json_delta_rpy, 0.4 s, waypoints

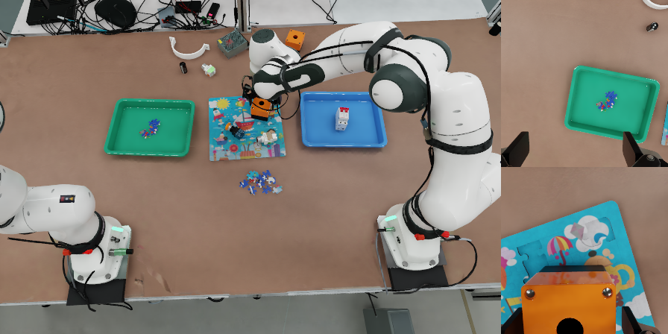R 499 -54 48, -2 -2 -100, -29 -96 2, 90. L 530 491 506, 0 4 -100, 10 -99 -4, 90. Camera -233 9 1076, 41 0 -91, -4 -100 -1

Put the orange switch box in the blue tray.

{"right": {"position": {"x": 1.3, "y": 1.3, "z": -2.3}, "rotation": {"roll": 1.0, "pitch": -0.5, "yaw": 0.0}, "grip": 0.68}}
